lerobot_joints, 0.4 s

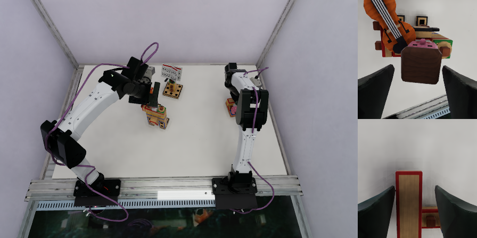R joints -2 129 101 -54 41 75, 449 -406 45, 8 -67 -74, -98 -17 4, 53. L joints -34 97 96 -58 2 -18, 319 69 216, 41 -32 -85, -33 -93 19, 64. Camera -154 -36 928, 48 -3 -88, -2 -100 2
{"right_j1.pos": -1.7, "right_j2.pos": 129.2, "right_j3.pos": 101.0, "right_j4.pos": -54.3, "right_j5.pos": 41.4, "right_j6.pos": 74.6, "right_grip.pos": 61, "left_j1.pos": -33.8, "left_j2.pos": 97.3, "left_j3.pos": 96.2, "left_j4.pos": -57.8, "left_j5.pos": 2.2, "left_j6.pos": -17.5, "left_grip.pos": 74}

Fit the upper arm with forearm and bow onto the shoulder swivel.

{"right_j1.pos": -1.4, "right_j2.pos": 128.7, "right_j3.pos": 99.6, "right_j4.pos": -51.2, "right_j5.pos": 43.2, "right_j6.pos": 75.5, "right_grip.pos": 62, "left_j1.pos": -33.1, "left_j2.pos": 98.0, "left_j3.pos": 101.0, "left_j4.pos": -62.1, "left_j5.pos": 2.7, "left_j6.pos": -17.6, "left_grip.pos": 74}
